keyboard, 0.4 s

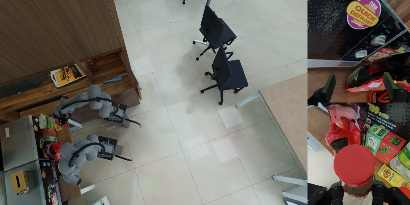R -1004 1855 331, -36 64 -68, -88 0 47, 48. L -1021 1935 -132, -89 34 30, 0 -66 75, 91. Camera 2121, 0 95 30, 100 0 0

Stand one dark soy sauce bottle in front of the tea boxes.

R> a24 f36 s24 q5 x40
